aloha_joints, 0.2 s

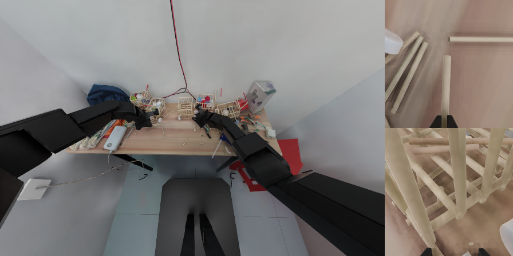R joints -26 3 26 -50 -3 32 12, 633 10 22, 53 66 -53, 78 -62 1, 29. L joints 46 -46 -72 72 40 -39 -42, 547 274 63, 14 -22 -97, -94 -32 -6, 3. Torso joints 34. Base. Camera 218 27 608, 49 0 -87, -1 -100 0
[0.798, -0.808, -1.249, 1.263, 0.706, -0.680, -0.737, 0.03, -0.457, 0.056, 0.449, -0.865, -0.050, 0.552, 0.201, 0.29, 0.034, 0.000, 0.000, 0.000]

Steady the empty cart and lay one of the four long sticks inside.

[0.798, -0.808, -1.249, 1.265, 0.706, -0.680, -0.737, 0.01, -0.451, 0.056, 0.448, -0.870, -0.051, 0.550, 0.204, 0.28, 0.034, 0.000, 0.000, 0.000]
